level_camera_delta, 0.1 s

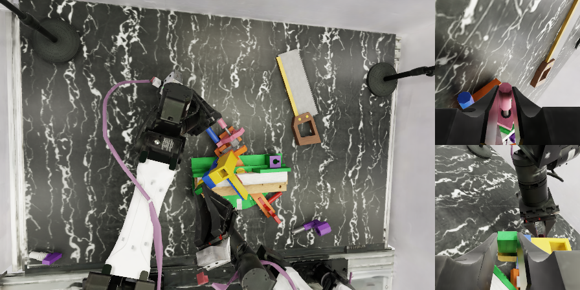R 61 558 -148, -62 -1 79, 69 -49 54, 22. L 110 659 35, 58 72 38, 57 -69 45, 13. Camera 723, 18 98 -7, 98 -18 0

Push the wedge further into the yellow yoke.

R501500502500501500493 L502498498503499501487
